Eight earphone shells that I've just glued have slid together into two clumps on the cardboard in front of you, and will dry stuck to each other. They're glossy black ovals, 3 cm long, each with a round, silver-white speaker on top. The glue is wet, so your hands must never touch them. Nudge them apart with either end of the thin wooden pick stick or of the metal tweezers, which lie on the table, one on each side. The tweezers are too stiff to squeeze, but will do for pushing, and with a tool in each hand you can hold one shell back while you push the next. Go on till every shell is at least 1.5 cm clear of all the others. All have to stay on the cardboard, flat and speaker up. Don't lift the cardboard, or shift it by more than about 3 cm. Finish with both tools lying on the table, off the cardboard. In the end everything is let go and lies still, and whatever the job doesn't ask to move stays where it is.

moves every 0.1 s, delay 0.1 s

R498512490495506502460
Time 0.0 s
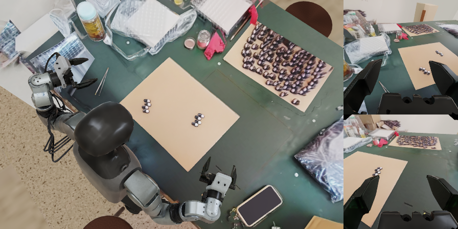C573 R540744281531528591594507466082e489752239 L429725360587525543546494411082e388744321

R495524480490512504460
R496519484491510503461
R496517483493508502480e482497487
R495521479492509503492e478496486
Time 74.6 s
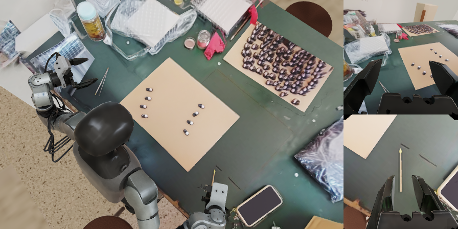C573 R535761257514581557597499477029e488729217 L429725360587525543546494411082e388744321

hold
hold
hold
hold
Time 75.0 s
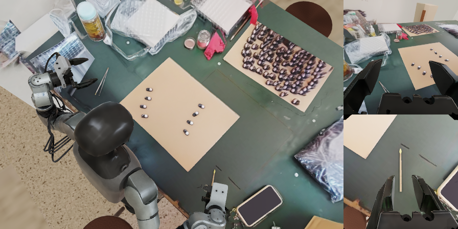C573 R535761257514581557597499477029e488729217 L429725360587525543546494411082e388744321

done
